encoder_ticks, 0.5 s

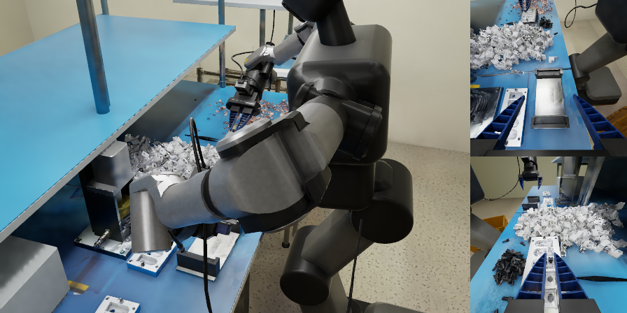R joints -43 -77 72 -61 9 -78 -40, 329 -269 77, 6 92 -40, 100 -7 0, 15. L joints -21 104 -47 -111 -29 -54 23, 238 240 111, -5 -74 -67, -100 7 0, 102. Camera -49 917 755, 26 -81 -54, -95 -30 0
1558,1171,2871,1349,2152,1159,1593,15,1813,3229,1517,787,1716,1438,2309,102

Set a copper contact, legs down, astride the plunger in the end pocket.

1564,1161,2870,1333,2150,1165,1590,14,1813,3229,1517,787,1716,1438,2309,102
